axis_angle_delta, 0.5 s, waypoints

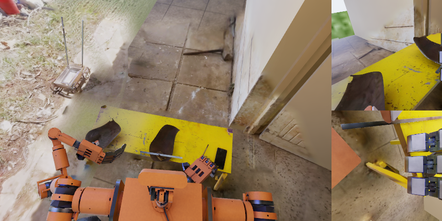R 323 -220 28, 0 -3 -100, 9 100 -3, 44, tips -136 -54 129, -144 -103 130, -120 -131 129, -98 -156 116. L 401 426 170, 93 -1 -36, 12 -94 31, 121, tips -132 38 143, -217 178 106, -191 209 105, -162 233 93. Camera -133 -17 1412, 55 4 -83, 8 -100 1

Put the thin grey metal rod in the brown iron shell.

right position: -2.8 1.7 0.0; rotation: 0.71 -0.13 -0.69 2.3; gripper: 4.3; thumb: 0.0 0.0 0.0; middle: -0.1 -0.1 0.0; ring: 0.0 0.0 0.0
left position: 0.0 0.0 0.0; rotation: -0.55 0.29 0.79 0.1; thumb: 0.0 0.0 0.0; index: 0.0 0.0 0.0; middle: 0.1 -0.1 0.1; ring: 0.0 0.0 0.0
